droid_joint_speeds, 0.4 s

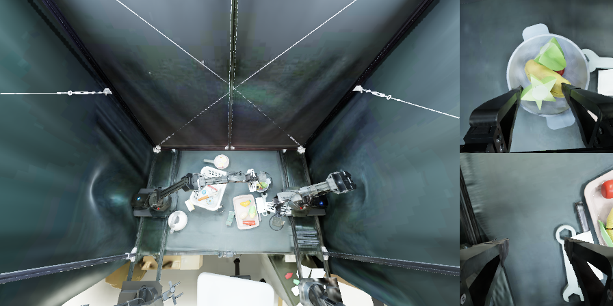R joints 10 -25 48 18 67 -72, -98 -280 131, -28 -6 -96, 23 97 -12, 56. L joints 12 49 -35 1 39 7, 129 -195 60, 11 -58 -81, -99 -7 -8, 53. Camera -231 25 1269, 44 -2 -90, -1 -100 2

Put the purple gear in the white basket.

[0.00, 0.00, 0.00, 0.00, 0.00, 0.00, 0.07, 0.01, -0.37, 0.37, -0.03, 0.05, -0.24, 0.12]
